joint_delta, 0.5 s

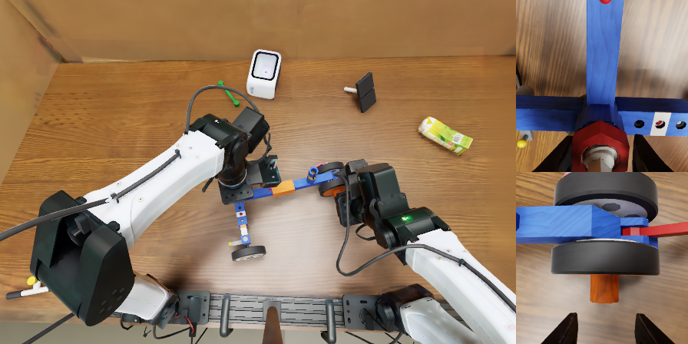R joints 18 65 28 -25 -2 5, 248 -169 80, 47 17 -87, 26 -96 -5, 37. L joints -32 98 72 -65 0 42, 253 91 114, -1 1 -100, -97 -26 1, 34. Camera 42 6 748, 38 5 -92, 2 -100 -5

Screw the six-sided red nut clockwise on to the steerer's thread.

R500500500500500500501 L498500502500494616499
